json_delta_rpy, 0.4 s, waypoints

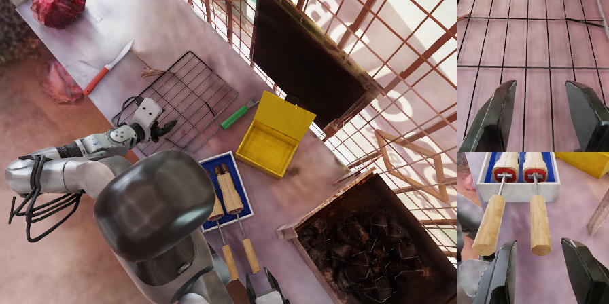R 88 -181 82, 30 83 -47, 94 -35 -1, 36. L 160 269 29, 81 9 -58, 12 -99 0, 41. Camera 89 -77 867, 16 20 -97, 78 -63 0

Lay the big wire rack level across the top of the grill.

{"right": {"position": {"x": -3.3, "y": -14.6, "z": 15.9}, "rotation": {"roll": -0.5, "pitch": 0.2, "yaw": 0.0}, "grip": 0.45}, "left": {"position": {"x": -0.5, "y": 4.1, "z": 2.1}, "rotation": {"roll": 0.4, "pitch": -0.1, "yaw": 0.4}, "grip": 0.51}}
